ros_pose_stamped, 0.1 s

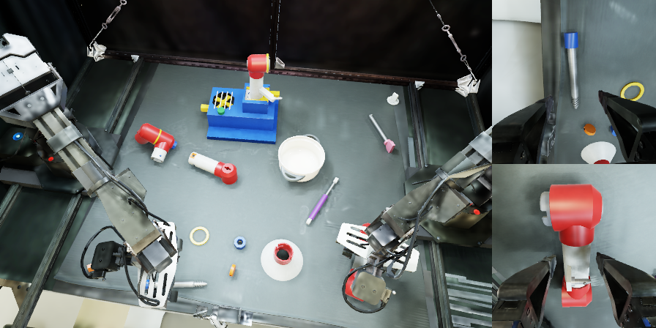R -163 -268 27, -1 0 -100, 28 96 0, 51. L -270 127 68, 0 4 -100, 99 15 1, 59. Camera -426 -59 777, 53 9 -84, 15 -99 -2
right_pose: {position: {x: -0.1628, y: -0.2682, z: 0.0273}, orientation: {x: -0.141, y: -0.990, z: 0.000, w: 0.003}}
right_gripper: {position: 0.0512}
left_pose: {position: {x: -0.2704, y: 0.1274, z: 0.0684}, orientation: {x: -0.652, y: -0.758, z: -0.016, w: 0.013}}
left_gripper: {position: 0.0586}

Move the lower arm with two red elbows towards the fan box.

right_pose: {position: {x: -0.1597, y: -0.2687, z: 0.0253}, orientation: {x: -0.141, y: -0.990, z: 0.000, w: 0.002}}
right_gripper: {position: 0.0523}
left_pose: {position: {x: -0.2703, y: 0.1272, z: 0.0684}, orientation: {x: -0.653, y: -0.757, z: -0.016, w: 0.013}}
left_gripper: {position: 0.0590}
